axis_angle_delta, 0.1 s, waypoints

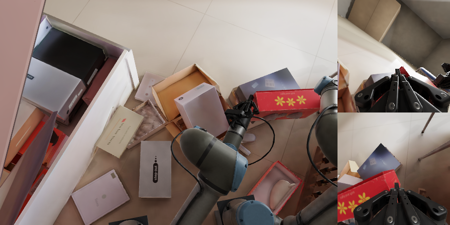R 431 -743 379, 26 15 -95, -48 -83 -26, 0. L 502 -415 387, 79 -61 -7, -46 -66 59, 0. Camera 52 63 1579, 35 -7 -93, -18 -98 0

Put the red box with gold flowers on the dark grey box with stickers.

right position: 0.0 0.0 -0.2; rotation: 0.15 -0.79 0.59 0.5; gripper: 0.0
left position: -0.6 -0.9 -0.2; rotation: -0.30 -0.79 -0.53 0.4
